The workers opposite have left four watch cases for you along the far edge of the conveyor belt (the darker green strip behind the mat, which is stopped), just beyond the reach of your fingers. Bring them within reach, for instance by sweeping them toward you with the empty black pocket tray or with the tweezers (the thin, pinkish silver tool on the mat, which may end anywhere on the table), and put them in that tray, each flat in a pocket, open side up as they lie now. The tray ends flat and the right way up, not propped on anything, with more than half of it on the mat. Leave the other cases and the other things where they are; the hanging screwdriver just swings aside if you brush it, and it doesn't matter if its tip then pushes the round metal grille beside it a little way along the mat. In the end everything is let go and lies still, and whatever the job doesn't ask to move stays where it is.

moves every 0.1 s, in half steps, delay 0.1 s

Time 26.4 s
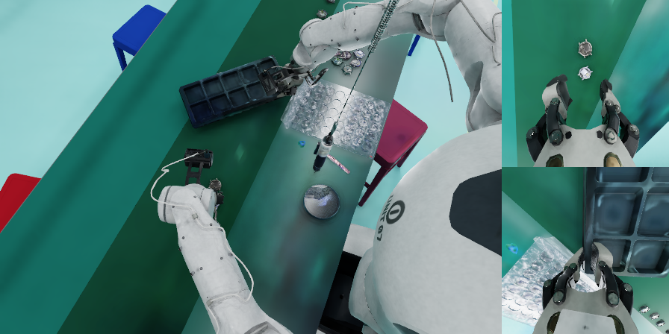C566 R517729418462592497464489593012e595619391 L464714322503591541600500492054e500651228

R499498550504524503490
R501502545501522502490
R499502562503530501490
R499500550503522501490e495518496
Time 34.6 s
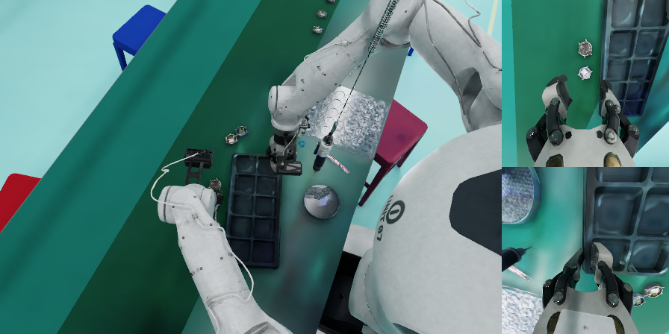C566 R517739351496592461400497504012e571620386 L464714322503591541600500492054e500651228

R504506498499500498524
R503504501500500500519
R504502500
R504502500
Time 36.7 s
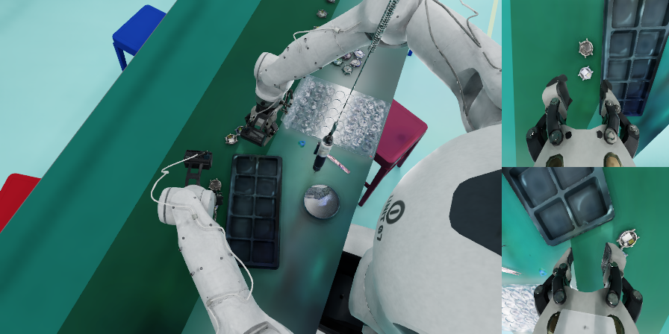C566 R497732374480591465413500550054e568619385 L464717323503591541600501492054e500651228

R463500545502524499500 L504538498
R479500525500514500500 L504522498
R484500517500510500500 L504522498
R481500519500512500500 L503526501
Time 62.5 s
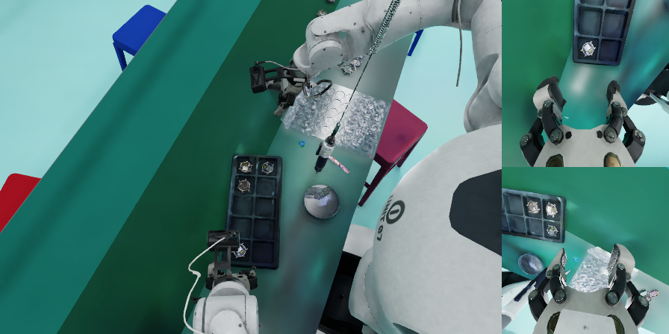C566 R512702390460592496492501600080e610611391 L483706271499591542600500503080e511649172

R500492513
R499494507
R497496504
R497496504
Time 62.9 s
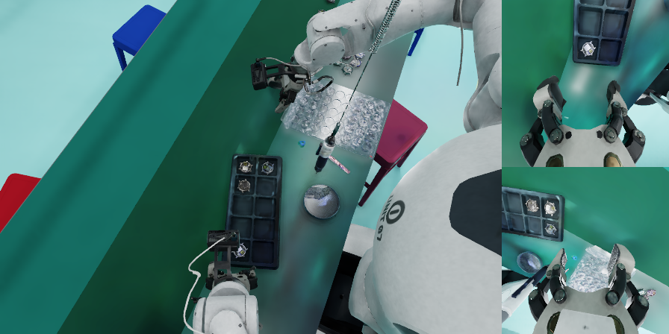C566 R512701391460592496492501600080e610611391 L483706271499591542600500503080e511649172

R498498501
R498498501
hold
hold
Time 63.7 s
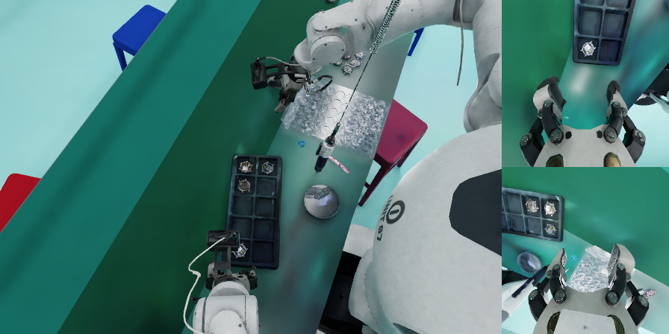C566 R512701391460592496492500600080e610611391 L483706271499591542600500503080e511649172

hold
hold
hold
hold
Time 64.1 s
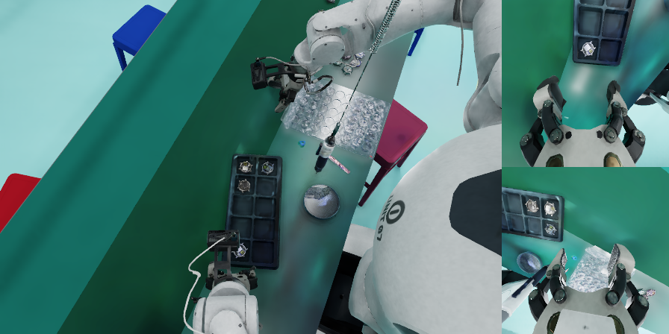C566 R512701391460592496492500600080e610611391 L483706271499591542600500503080e511649172

done
